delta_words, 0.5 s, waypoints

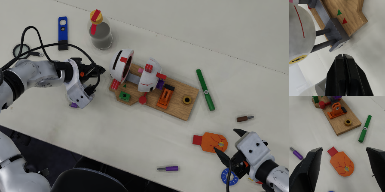R 188 810 108, -54 57 61, 75 1 66, 57. L -114 890 304, 67 70 25, -65 71 -27, 0. Camera 941, 0 97 26, 100 0 0

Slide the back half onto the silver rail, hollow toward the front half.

R right 0 open 1 L right 8 down 9 away 9 ccw 1 tipleft 1 open 1
